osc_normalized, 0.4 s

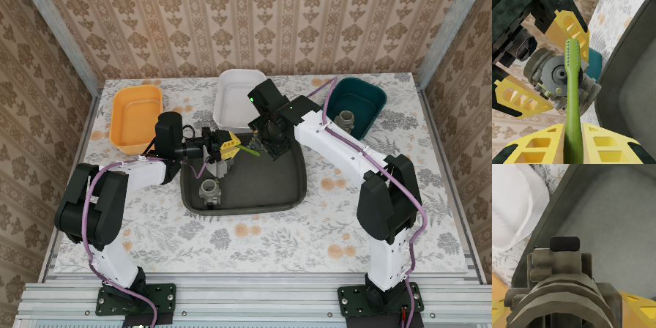R 377 -31 168, 38 21 -90, -70 -57 -43, 59. L 365 49 167, 21 -96 -19, -38 10 -92, 12. Camera -154 -19 956, 50 4 -86, 1 -100 -5

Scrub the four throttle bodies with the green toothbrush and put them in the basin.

[0.000, 0.000, 0.000, 0.000, 0.000, 0.000, 0.63, 0.071, 0.066, 0.096, -0.047, -0.150, 0.051, 1.00]
